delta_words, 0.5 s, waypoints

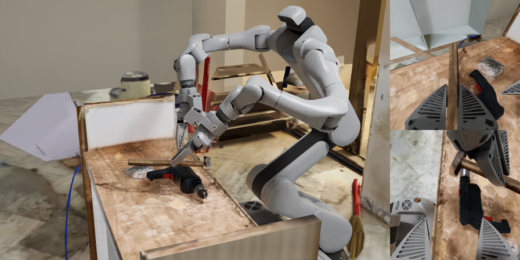R -2 693 1691, 11 94 -32, -93 -1 -37, 118. L -73 685 1544, -68 73 8, 11 0 99, 26. Camera 828, 0 34 94, 100 0 0

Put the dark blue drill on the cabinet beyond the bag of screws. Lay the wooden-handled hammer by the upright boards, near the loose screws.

R right 27 up 1 away 56 tipright 1 open 1 L left 31 down 3 away 51 tipleft 1 close 26
